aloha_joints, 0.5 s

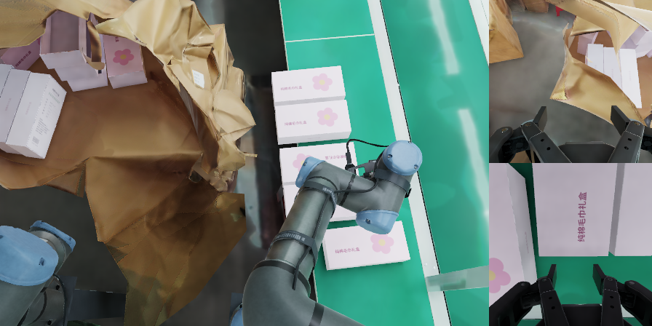R joints -110 -95 -123 -52 90 -121, 372 -583 77, 0 0 -100, 99 17 0, 53. L joints -24 -66 -102 -88 65 61, 372 540 426, 48 3 -87, 3 -100 -2, 87. Camera 55 -333 1228, 31 9 -95, 10 -99 -6
[-0.412, -1.149, -1.780, -1.531, 1.126, 1.065, 1.00, -1.919, -1.661, -2.155, -0.904, 1.569, -2.106, 0.60]

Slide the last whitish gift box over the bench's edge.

[-0.412, -1.149, -1.780, -1.531, 1.126, 1.065, 1.00, -2.095, -1.671, -2.138, -0.910, 1.569, -2.281, 0.61]
